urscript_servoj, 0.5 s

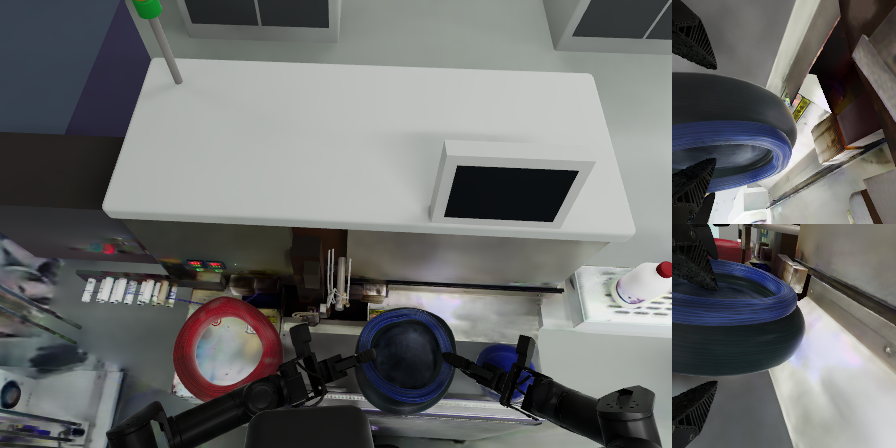R joints -55 -71 119 -81 -127 4 42, 331 -324 85, 48 70 -53, -10 -55 -83, 95. L joints -23 30 -73 -93 104 3 16, 347 -126 87, 38 -74 -55, 2 -59 81, 95. Camera 75 -40 1342, 47 -1 -88, -2 -100 -1
servoj([-0.9530, -1.2386, 2.0788, -1.4066, -2.2240, 0.0718, 0.7402]) # right
rq_move(0) # right
servoj([-0.4096, 0.5167, -1.2683, -1.6239, 1.8162, 0.0509, 0.2746]) # left
rq_move(0) # left

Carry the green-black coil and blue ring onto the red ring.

servoj([-0.9345, -1.2097, 2.0795, -1.3956, -2.2345, 0.0500, 0.7371]) # right
servoj([-0.4063, 0.4868, -1.2755, -1.5846, 1.8063, 0.0430, 0.2627]) # left
rq_move(1) # left
